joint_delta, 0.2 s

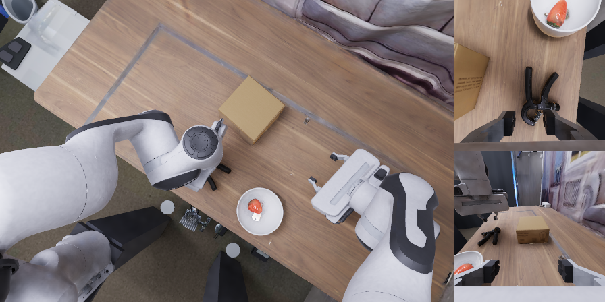R joints 4 27 -14 -117 76 112 -95, 586 -205 172, 17 83 -54, 98 -20 0, 77. L joints 13 15 -31 -142 17 154 96, 445 86 117, -1 0 -100, -99 -13 1, 35. Camera 395 -4 961, 12 6 -99, 53 -85 1

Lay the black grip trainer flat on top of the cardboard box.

R500500500499500500500501 L485519514507520508483499
